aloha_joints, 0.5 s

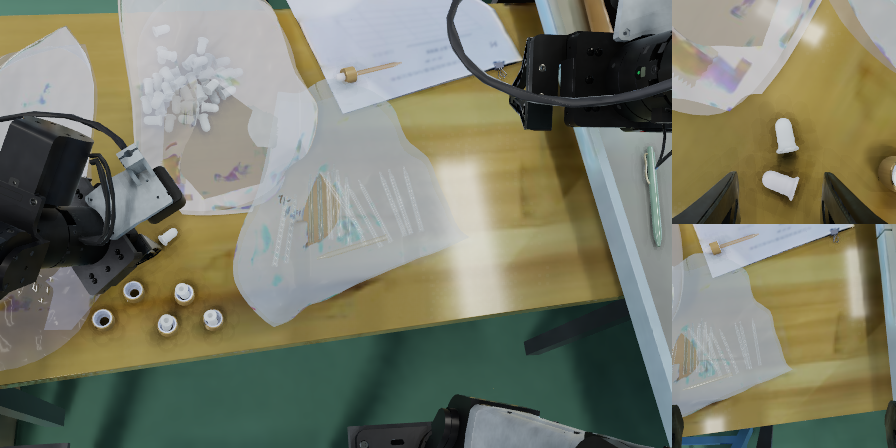R joints -13 78 98 -84 -5 -12, 278 -299 314, 46 -1 -89, 1 -100 2, 98. L joints -25 79 32 -13 17 28, 252 82 49, 32 -47 -82, -83 -55 -1, 41. Camera -1 -6 719, 36 -18 -91, -7 -98 17
[-0.428, 1.377, 0.560, -0.223, 0.302, 0.482, 0.42, -0.223, 1.361, 1.718, -1.461, -0.085, -0.212, 1.00]

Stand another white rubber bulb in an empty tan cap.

[-0.446, 1.398, 0.555, -0.174, 0.312, 0.464, 0.43, -0.223, 1.361, 1.718, -1.461, -0.085, -0.212, 1.00]
